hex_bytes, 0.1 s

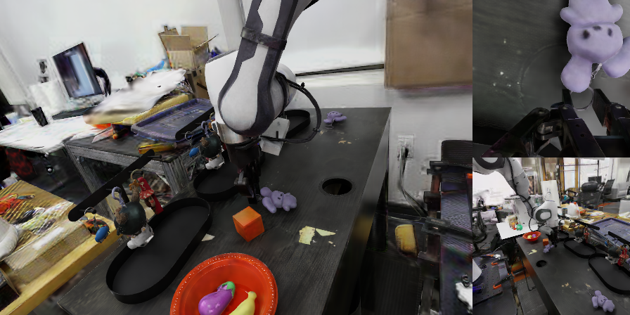R -50 422 578, 0 100 -1, -31 -1 -95, 29. Camera 449, -11 46 88, 97 22 0

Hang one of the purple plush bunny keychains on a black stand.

7E581C807800800838FF1
